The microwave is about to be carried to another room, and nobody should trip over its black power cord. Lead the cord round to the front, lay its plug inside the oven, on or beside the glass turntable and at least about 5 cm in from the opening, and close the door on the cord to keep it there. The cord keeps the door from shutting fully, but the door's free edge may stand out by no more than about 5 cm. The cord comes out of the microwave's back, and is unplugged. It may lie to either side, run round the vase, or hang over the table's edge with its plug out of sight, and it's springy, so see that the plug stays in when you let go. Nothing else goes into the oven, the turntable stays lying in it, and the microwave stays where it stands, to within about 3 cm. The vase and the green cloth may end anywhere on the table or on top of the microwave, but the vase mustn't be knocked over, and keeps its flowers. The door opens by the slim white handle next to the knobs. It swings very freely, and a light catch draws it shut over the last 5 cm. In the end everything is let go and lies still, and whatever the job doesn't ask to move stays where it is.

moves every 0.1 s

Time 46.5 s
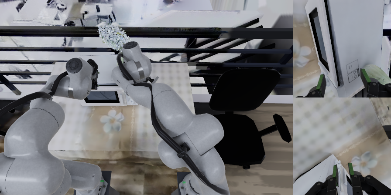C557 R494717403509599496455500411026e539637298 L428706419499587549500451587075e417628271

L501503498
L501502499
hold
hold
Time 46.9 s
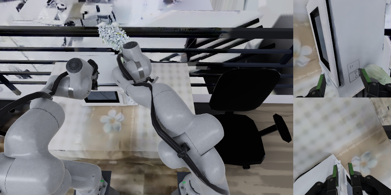C557 R494717403509599496455500411026e539637298 L429707418500587549499451587075e417628271

hold
hold
hold
hold
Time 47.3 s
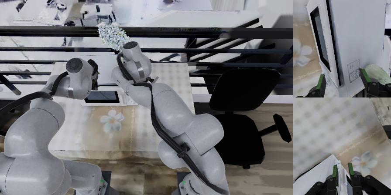C557 R494717403509599496455500411026e539637298 L429707418500587548499452587075e417628271

hold
hold
hold
hold
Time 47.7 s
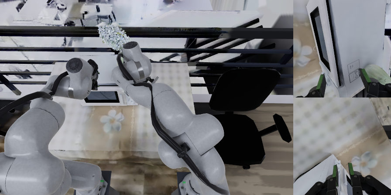C557 R494717403509599496455500411026e539637298 L429707418500587548499452587075e417628271

hold
hold
hold
hold
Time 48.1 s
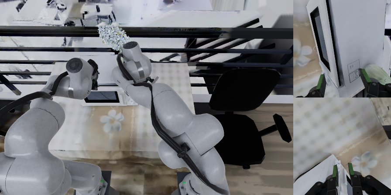C557 R494717403509599496455500411026e539637298 L429707418500587548499452587075e417628271

done
